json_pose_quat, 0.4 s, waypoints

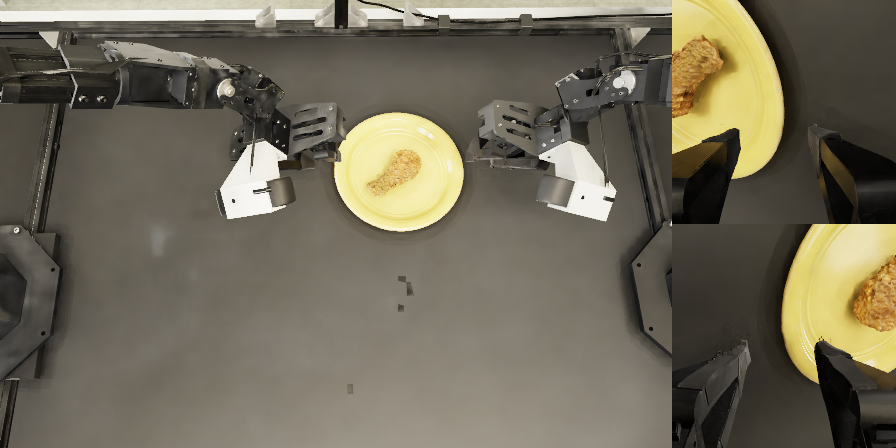R 178 -185 54, 2 46 -89, 2 89 46, 38. L 180 29 51, -1 -48 -88, 4 88 -48, 37. Camera -119 9 684, 32 0 -95, -1 -100 -1
{"right": {"position": [0.178, -0.185, 0.054], "rotation": [0.007, 0.014, 0.971, 0.239], "gripper": 0.038}, "left": {"position": [0.180, 0.029, 0.051], "rotation": [0.000, -0.022, -0.968, 0.249], "gripper": 0.037}}

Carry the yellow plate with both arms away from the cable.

{"right": {"position": [0.177, -0.211, 0.088], "rotation": [0.008, 0.014, 0.971, 0.240], "gripper": 0.063}, "left": {"position": [0.185, 0.059, 0.088], "rotation": [0.003, -0.015, -0.968, 0.249], "gripper": 0.063}}
